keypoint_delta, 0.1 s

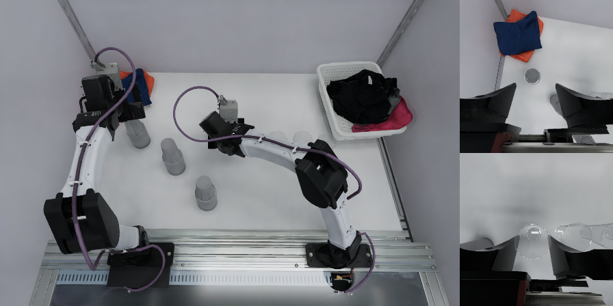R -10 853 523, -2 71 70, 100 2 2, 69. L -328 722 547, -9 60 79, 99 -2 13, 89. Camera 951, 0 88 48, 100 0 0

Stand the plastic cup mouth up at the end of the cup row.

R508498502515502503506495499 L495504500495499505487496496
